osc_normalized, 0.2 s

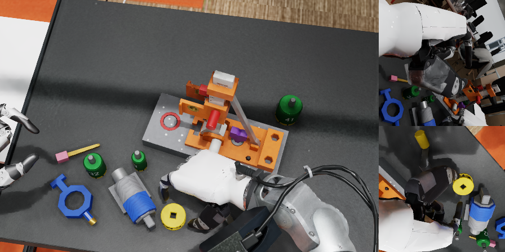R 266 8 44, -27 31 -91, 59 80 10, 49, tips 11 73 185, 0 137 184, -11 82 116, -28 85 117, -46 87 119. L 280 189 219, 21 -97 -9, -91 -16 -37, 25, tips 6 -82 183, -4 -125 180, -16 -84 118, -33 -83 117, -51 -87 118. Camera 93 -33 765, 40 6 -91, 14 -99 0

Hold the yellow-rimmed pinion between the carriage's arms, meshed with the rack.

[-0.011, 0.001, -0.005, -0.002, 0.003, 0.009, -0.20, 0.000, 0.000, 0.000, 0.000, 0.000, 0.000, 0.000, 0.000, 0.000, 0.000, 0.000, 0.000, 0.000, 0.000, 0.000, 0.000, 0.000, 0.000, 0.000, 0.000, 0.000, 0.43, 0.000, 0.000, 0.000, 0.000, 0.000, 0.000, 0.000, 0.000, 0.000, 0.000, 0.000, 0.000, 0.000, 0.000, 0.000]
